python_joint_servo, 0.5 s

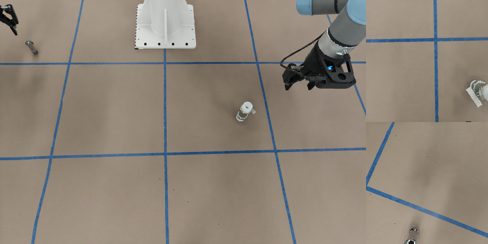R joints 12 -141 129 -35 93 59, 180 -573 139, 8 -2 -100, 35 -94 5, 62. L joints -55 -101 -118 -83 -125 -46, 459 412 206, 1 1 -100, -2 -100 -1, 70. Camera 841 5 812, -41 6 -91, 5 100 5
right.servo_j([0.210, -2.463, 2.255, -0.606, 1.622, 1.035])
right.gripper.move(0.062)
left.servo_j([-0.953, -1.768, -2.065, -1.442, -2.183, -0.799])
left.gripper.move(0.070)

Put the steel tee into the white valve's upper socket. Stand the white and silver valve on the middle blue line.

right.servo_j([-0.465, -2.654, 2.244, -0.478, 1.159, 1.492])
right.gripper.move(0.056)
left.servo_j([-0.766, -1.953, -1.984, -1.445, -2.085, -0.993])
left.gripper.move(0.062)
